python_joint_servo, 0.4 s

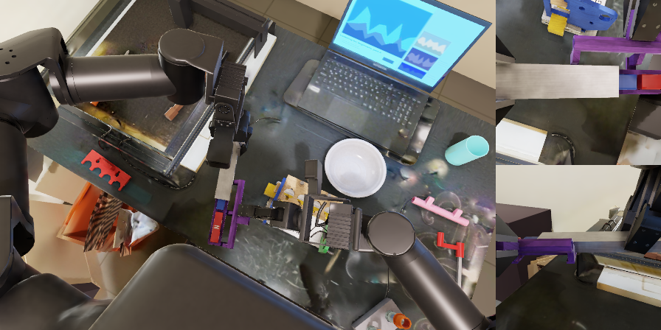R joints -41 -40 73 -101 -123 48 -6, 243 65 195, -28 86 -43, 20 -39 -90, 8. L joints -62 51 -82 -100 -12 -23 -82, 362 173 190, -20 -8 -98, -34 94 -1, 35. Camera 166 16 899, 24 13 -96, 49 -87 0
right.servo_j([-0.722, -0.698, 1.283, -1.771, -2.151, 0.843, -0.105])
right.gripper.move(0.008)
left.servo_j([-1.083, 0.888, -1.424, -1.745, -0.217, -0.394, -1.426])
left.gripper.move(0.035)

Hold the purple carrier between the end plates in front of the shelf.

right.gripper.move(0.000)
left.servo_j([-1.075, 0.898, -1.427, -1.781, -0.222, -0.371, -1.424])
left.gripper.move(0.000)
